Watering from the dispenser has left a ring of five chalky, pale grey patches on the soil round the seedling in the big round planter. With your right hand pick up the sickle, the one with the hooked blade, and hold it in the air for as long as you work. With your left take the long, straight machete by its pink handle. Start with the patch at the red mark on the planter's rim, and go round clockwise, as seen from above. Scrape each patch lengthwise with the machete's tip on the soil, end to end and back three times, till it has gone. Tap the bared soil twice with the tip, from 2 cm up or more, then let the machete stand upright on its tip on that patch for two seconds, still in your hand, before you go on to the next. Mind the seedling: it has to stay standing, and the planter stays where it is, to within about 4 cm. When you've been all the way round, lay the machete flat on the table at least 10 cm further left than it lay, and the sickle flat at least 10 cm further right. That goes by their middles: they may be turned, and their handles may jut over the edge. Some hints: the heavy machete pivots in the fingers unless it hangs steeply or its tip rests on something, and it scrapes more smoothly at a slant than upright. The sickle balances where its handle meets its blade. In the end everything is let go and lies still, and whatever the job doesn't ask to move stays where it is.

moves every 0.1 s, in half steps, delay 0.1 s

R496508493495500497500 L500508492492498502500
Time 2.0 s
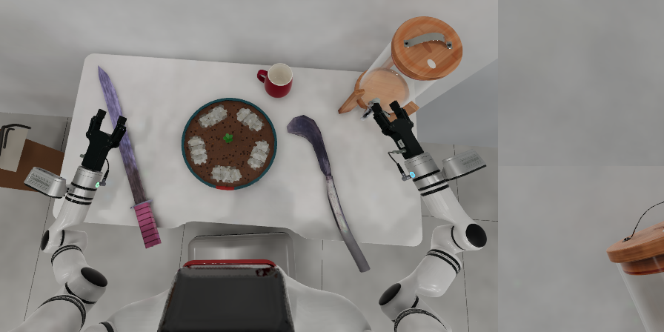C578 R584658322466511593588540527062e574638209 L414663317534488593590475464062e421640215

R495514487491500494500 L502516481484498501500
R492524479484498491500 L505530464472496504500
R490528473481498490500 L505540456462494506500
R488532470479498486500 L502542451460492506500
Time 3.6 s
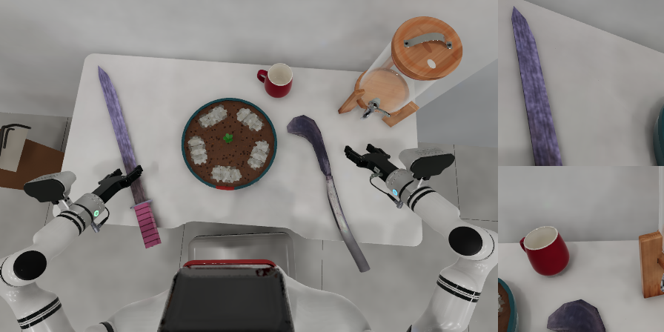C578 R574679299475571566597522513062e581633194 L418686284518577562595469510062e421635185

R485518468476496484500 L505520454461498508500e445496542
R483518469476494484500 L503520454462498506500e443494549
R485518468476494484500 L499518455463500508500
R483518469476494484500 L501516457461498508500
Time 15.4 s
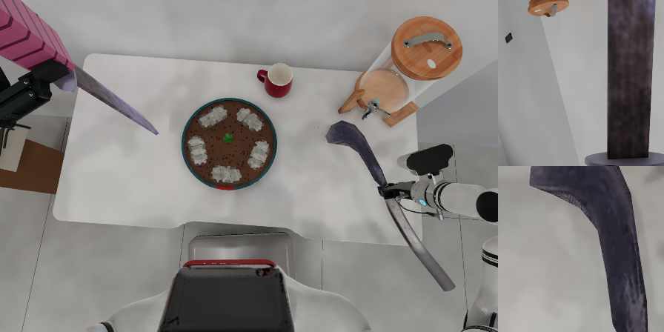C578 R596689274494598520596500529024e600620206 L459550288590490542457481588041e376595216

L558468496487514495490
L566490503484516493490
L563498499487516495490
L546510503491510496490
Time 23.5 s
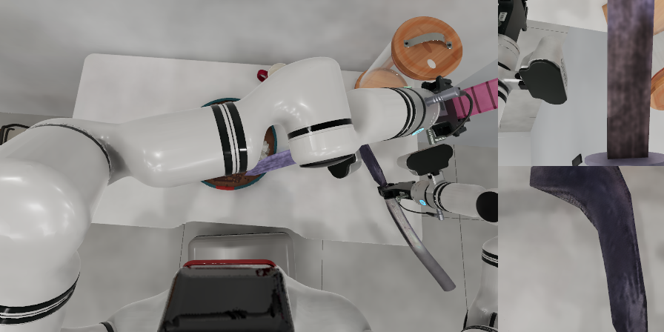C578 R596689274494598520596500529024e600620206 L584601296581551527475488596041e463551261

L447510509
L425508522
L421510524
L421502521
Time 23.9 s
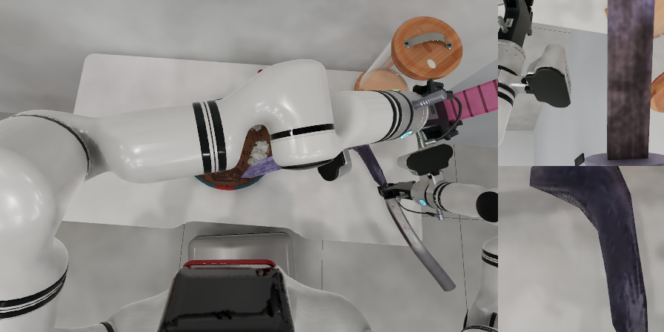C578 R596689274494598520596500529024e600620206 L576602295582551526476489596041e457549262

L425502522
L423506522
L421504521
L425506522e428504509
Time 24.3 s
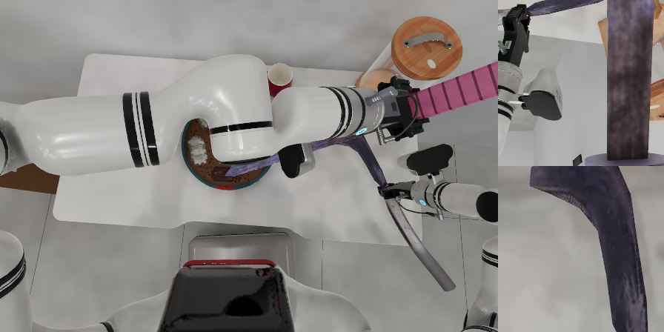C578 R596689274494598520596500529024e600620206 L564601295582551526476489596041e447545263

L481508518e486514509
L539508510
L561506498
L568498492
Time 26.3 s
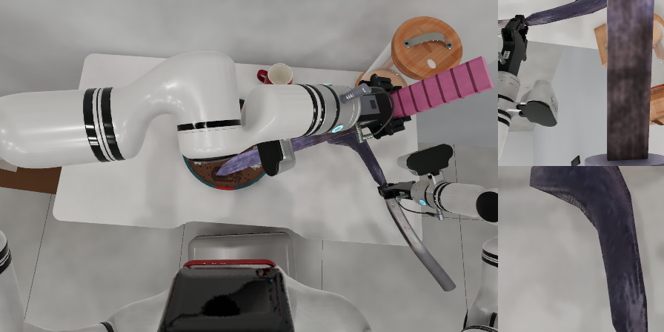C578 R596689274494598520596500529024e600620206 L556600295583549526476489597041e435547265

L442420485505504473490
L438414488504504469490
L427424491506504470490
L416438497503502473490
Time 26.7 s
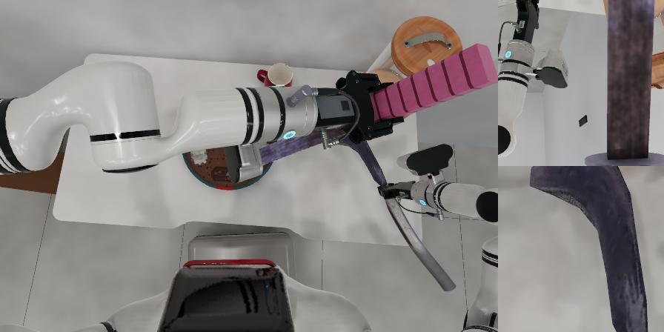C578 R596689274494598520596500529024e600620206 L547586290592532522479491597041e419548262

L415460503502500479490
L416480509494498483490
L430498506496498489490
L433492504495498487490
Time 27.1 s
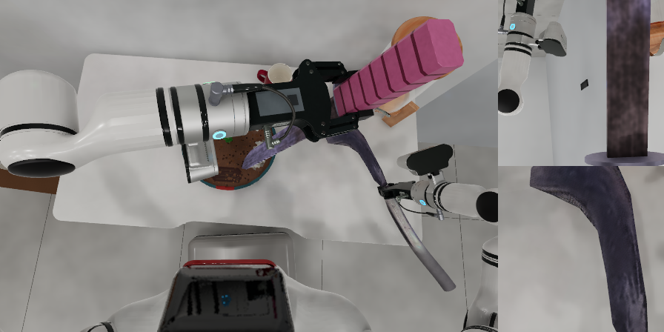C578 R596689274494598520596500529024e600620206 L530575289596516521480493598041e399567259

L431490500498500488490
L435490501498500488490
L435488503497500486490
L433482500497502486490
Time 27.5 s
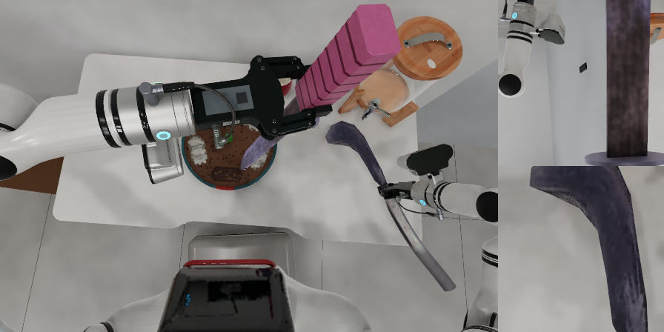C578 R596689274494598520596500529024e600620206 L517572288598508519481493598041e390582252

L437482501496502489490
L439482502496500489490
L435478501497500486490
L439478502498500488490
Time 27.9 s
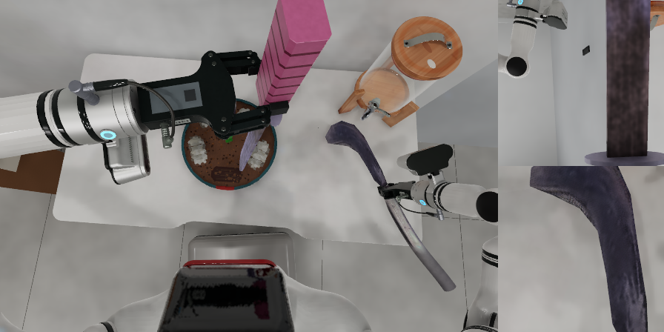C578 R596689274494598520596500529024e600620206 L504566287598499518482496598041e386594245

L443482502498502488490
L449486500498502490490
L456488503498500490490e493518475
L463492499498500492490
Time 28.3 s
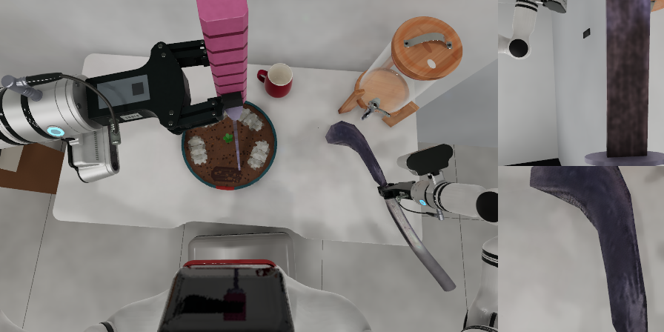C578 R596689274494598520596500529024e600620206 L494563287598492517483497598041e385599240

L469494500
L476496501499500496490
L482498502
L484500501499502496490
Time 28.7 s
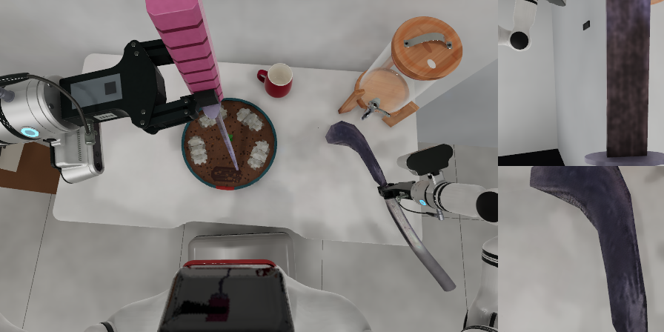C578 R596689274494598520596500529024e600620206 L489562287598489517482498598041e384601237

L484500499
L484500501499500496490
L485498499
L490500500497500496490
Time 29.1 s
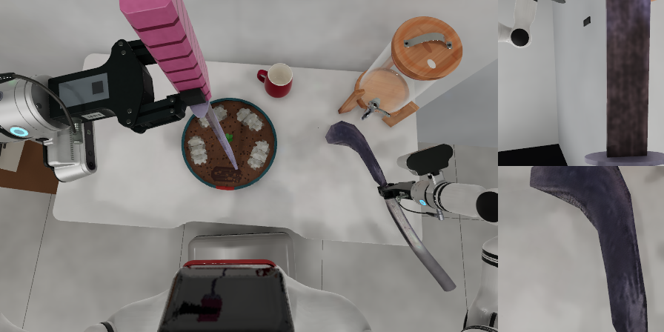C578 R596689274494598520596500529024e600620206 L486561287598488517483498599041e384603236

L494500499
hold
hold
hold
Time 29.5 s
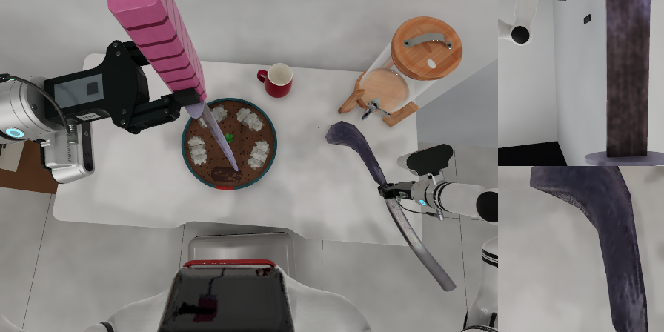C578 R596689274494598520596500529024e600620206 L485561287598487517483499599041e384603235

hold
L500506500500500502490
L500512500499500506490
L500514502499500506490
L500518502500500508490
L502518500500500508490
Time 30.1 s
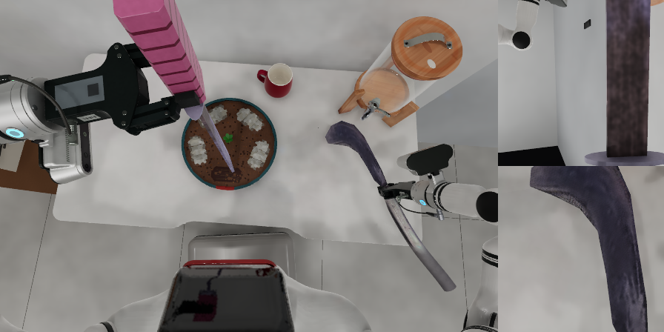C578 R596689274494598520596500529024e600620206 L485563287598490517483499599041e384602235

L502516500500500508490
L502516500
L502518500
L500516502
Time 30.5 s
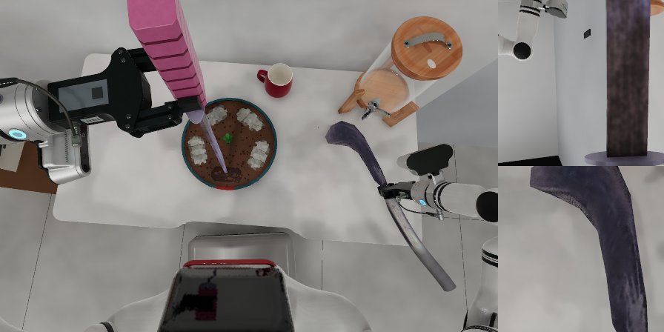C578 R596689274494598520596500529024e600620206 L485566287598493517483499599041e383601235

L500514500
L502514500
L502514500
L502514500
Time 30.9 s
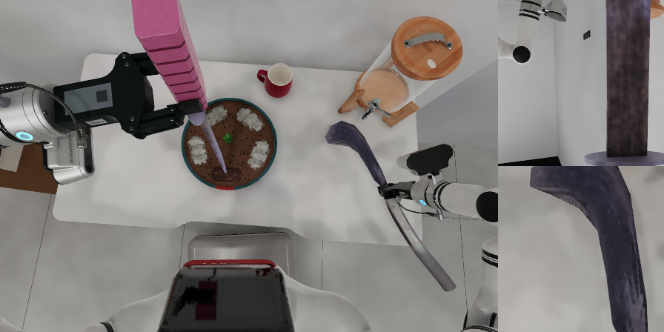C578 R596689274494598520596500529024e600620206 L485568287598493517483499599041e383603234

L502514500
L502514498
L502514498
L502514498
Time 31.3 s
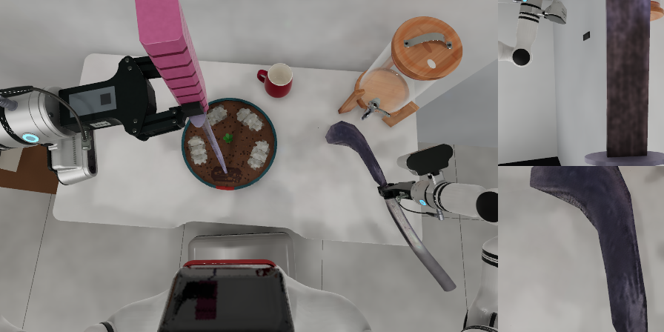C578 R596689274494598520596500529024e600620206 L485570287598493517483499599041e384604233

L502514498
L502514498
L502516498
L500500500500500500490
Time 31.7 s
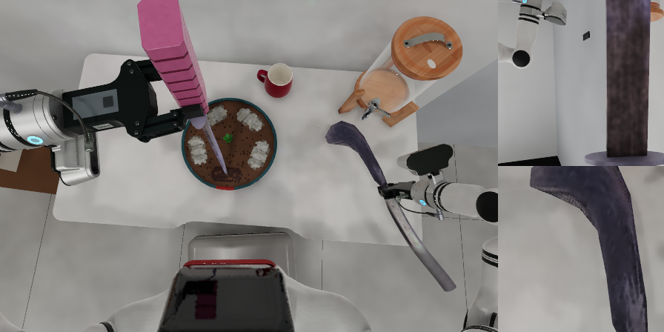C578 R596689274494598520596500529024e600620206 L485571287598492517483499598041e384605233

hold
hold
hold
L500464500
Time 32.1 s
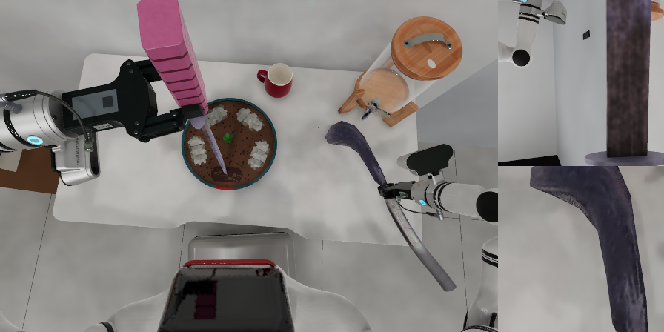C578 R596689274494598520596500529024e600620206 L485571287598492517483499598041e384604233

L500426500
L500470500
L502540500
L502552500
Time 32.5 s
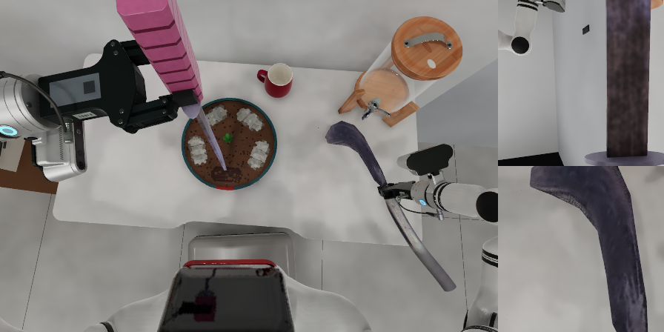C578 R596689274494598520596500529024e600620206 L485565287598492517483498598041e383601235

L502526498
L500520500
L500518500
L500508500
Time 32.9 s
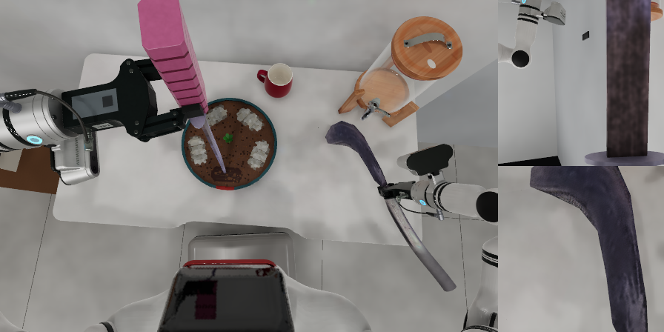C578 R596689274494598520596500529024e600620206 L485571287598492517483498598041e384604233

L502466498
L502426498
L500452500
L500504502
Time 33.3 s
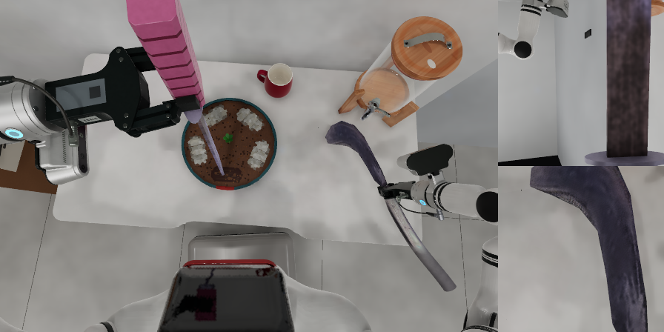C578 R596689274494598520596500529024e600620206 L485563287598492517483499599041e383601235

L500536502
L500528500
L500522500
L502516500
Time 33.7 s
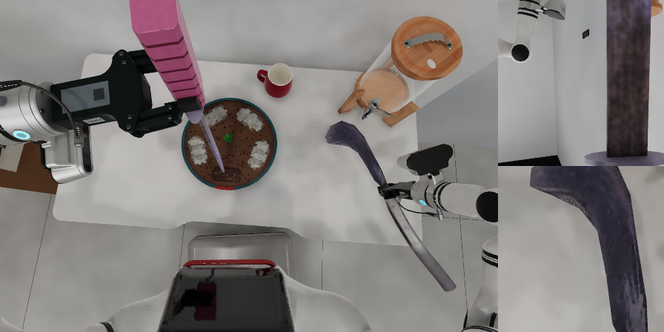C578 R596689274494598520596500529024e600620206 L485567287598492517483498598041e383603234

L502514498
L502516498
L502518498
L502516498
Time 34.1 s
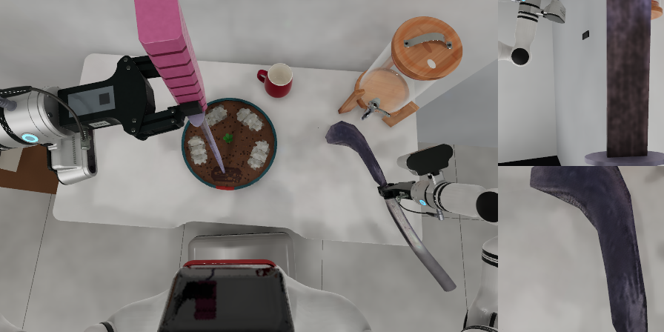C578 R596689274494598520596500529024e600620206 L485570287598492517482498598041e384605233

L502510498
L502506498
L502504498
L502504498
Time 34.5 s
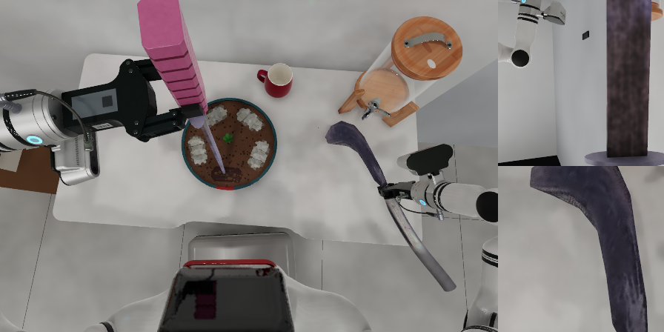C578 R596689274494598520596500529024e600620206 L485571287598492517483498598041e384606233

L502504500
L502504500
L502504498
hold
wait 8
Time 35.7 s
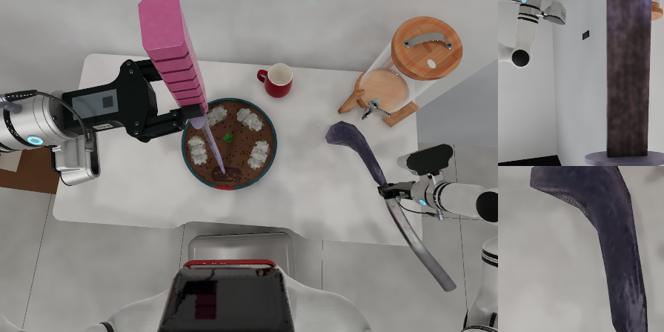C578 R596689274494598520596500529024e600620206 L485571287598492517483498598041e384606233

hold
hold
hold
hold
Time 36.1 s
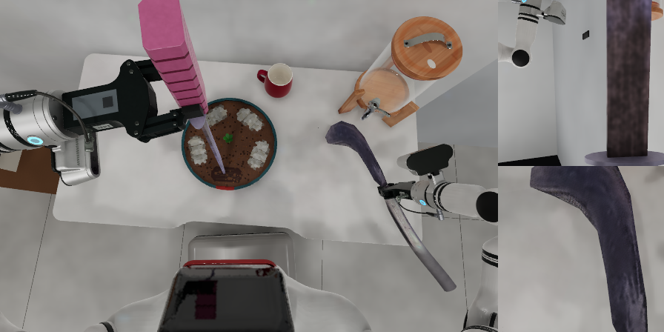C578 R596689274494598520596500529024e600620206 L485571287598492517483498598041e384606233

hold
hold
hold
hold
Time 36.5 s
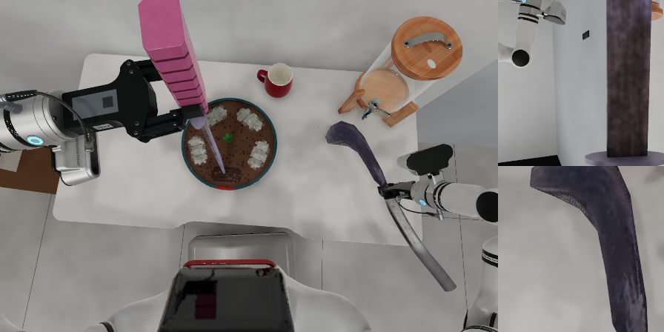C578 R596689274494598520596500529024e600620206 L485571287598492517483498598041e384606233

hold
hold
hold
hold
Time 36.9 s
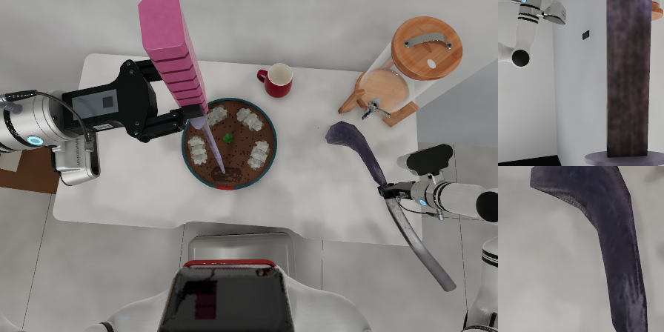C578 R596689274494598520596500529024e600620206 L485571287598492517483498598041e384606233

hold
hold
hold
hold
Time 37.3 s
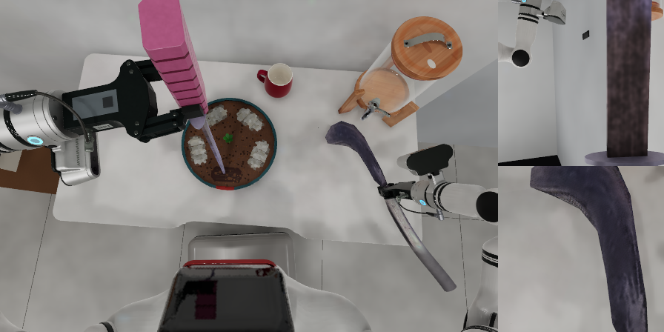C578 R596689274494598520596500529024e600620206 L485571287598492517483498598041e384605233

L496486511500502502490
L495472524501506506490
L483468544504508507490
L474466561506508507490
